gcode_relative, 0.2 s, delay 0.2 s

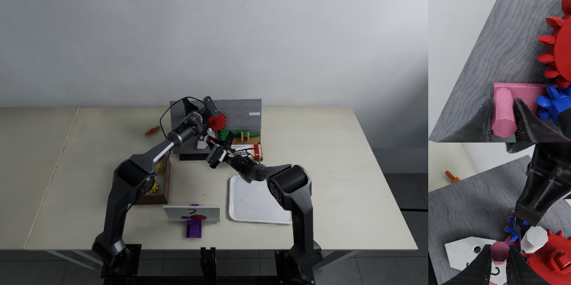R 436 6 149, 73 66 -19, 59 -46 66, 15. L 528 67 203, 76 5 -64, -54 -50 -68, 19. Camera -168 -41 1030, 56 3 -83, 4 -100 -1

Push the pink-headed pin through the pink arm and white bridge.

T1 G91 G1 X0.8 Y-0.1 Z-0.6 A0.0 B0.0 C0.0 S0.0
T2 G91 G1 X0.0 Y0.0 Z0.0 A0.0 B0.0 C0.0 S0.0
